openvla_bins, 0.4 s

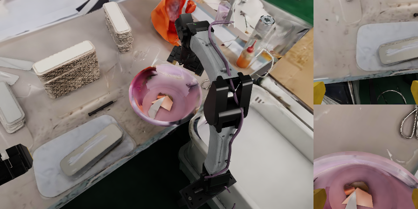R 120 -154 831, 6 25 97, 88 44 -17, 92. L -370 150 474, -26 9 96, 86 -42 27, 94. Camera 811, 4 -50 -86

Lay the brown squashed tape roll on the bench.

82 167 146 119 127 123 249 128 128 128 128 128 128 255
